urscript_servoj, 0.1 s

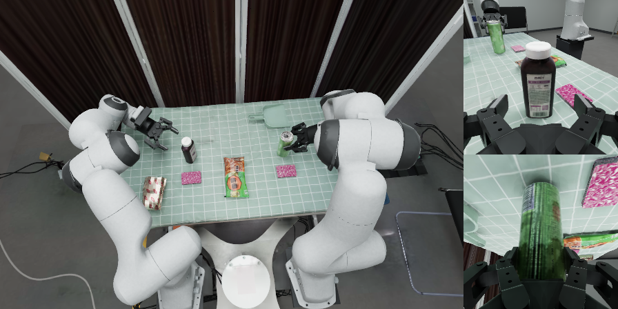R joints 3 22 -20 -130 69 112 -14, 498 -226 106, 12 80 -59, -99 16 1, 56. L joints 34 55 -17 -78 -29 76 99, 537 281 115, -46 -82 -34, -87 49 0, 85. Camera -102 48 1158, 47 -2 -88, -7 -100 -1
servoj([0.0437, 0.3820, -0.3492, -2.2674, 1.2111, 1.9493, -0.2455]) # right
rq_move(88) # right
servoj([0.5923, 0.9679, -0.3000, -1.3649, -0.5008, 1.3239, 1.7195]) # left
rq_move(1) # left

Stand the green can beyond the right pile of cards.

servoj([0.0323, 0.3923, -0.3488, -2.2578, 1.2216, 1.9294, -0.2524]) # right
rq_move(188) # right
